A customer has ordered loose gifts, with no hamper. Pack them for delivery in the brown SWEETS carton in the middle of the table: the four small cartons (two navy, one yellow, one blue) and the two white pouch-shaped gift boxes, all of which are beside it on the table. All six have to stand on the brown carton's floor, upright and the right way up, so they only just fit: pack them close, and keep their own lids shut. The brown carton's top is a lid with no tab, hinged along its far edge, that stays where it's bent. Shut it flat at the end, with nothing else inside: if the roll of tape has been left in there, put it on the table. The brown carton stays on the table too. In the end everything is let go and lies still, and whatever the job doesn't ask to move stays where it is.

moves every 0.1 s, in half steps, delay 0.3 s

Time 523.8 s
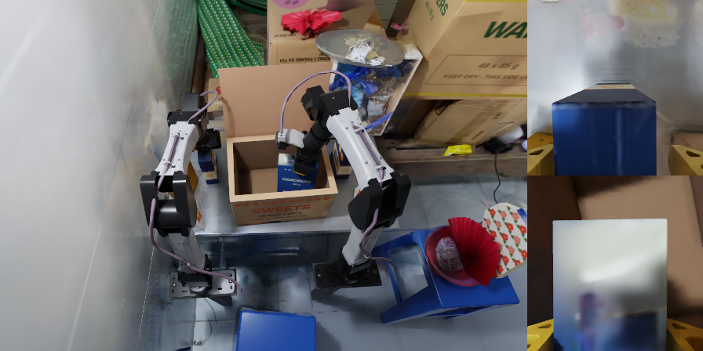C561 R525680358466593487510518598048 L449697391496593536599499515060

R509552482490480509500
R507540483492484509500
R507530483492488509500
R505518488494492508500
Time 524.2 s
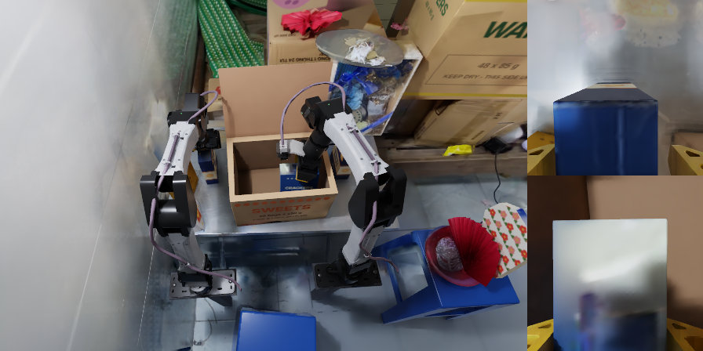C561 R527690357467592480498521598048 L449697391496593536599499515060

R503514491494496508500
R502512493496498508500
R503514491496500508500
R503514491496500508500
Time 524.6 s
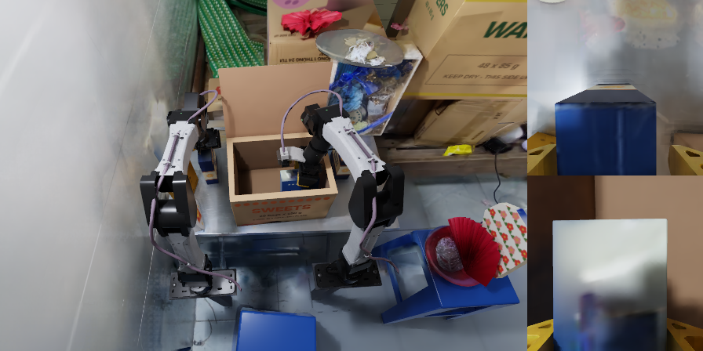C561 R527694355468592477493521597048 L449696391496593536599499515060

R503512491496500508500
R504506492498500507500
R504500492498500507500
R502500493496500508500
